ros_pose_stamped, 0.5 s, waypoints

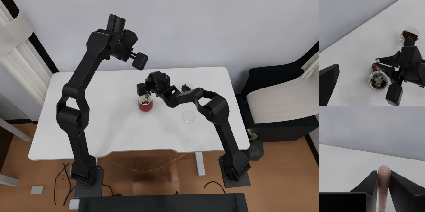R 487 56 208, 79 50 -36, 46 -87 -18, 9. L 450 103 417, 49 -38 -78, -61 -80 0, 86. Camera -170 22 1032, 51 -3 -86, -4 -100 1
right_pose: {position: {x: 0.4873, y: 0.0563, z: 0.2082}, orientation: {x: -0.812, y: -0.150, z: -0.524, w: 0.210}}
right_gripper: {position: 0.0093}
left_pose: {position: {x: 0.4495, y: 0.1027, z: 0.4165}, orientation: {x: 0.895, y: -0.302, z: 0.312, w: 0.106}}
left_gripper: {position: 0.0857}

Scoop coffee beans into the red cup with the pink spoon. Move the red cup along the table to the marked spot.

right_pose: {position: {x: 0.4941, y: 0.0386, z: 0.2413}, orientation: {x: -0.809, y: -0.153, z: -0.528, w: 0.208}}
right_gripper: {position: 0.0000}
left_pose: {position: {x: 0.4498, y: 0.1026, z: 0.4165}, orientation: {x: 0.894, y: -0.304, z: 0.313, w: 0.106}}
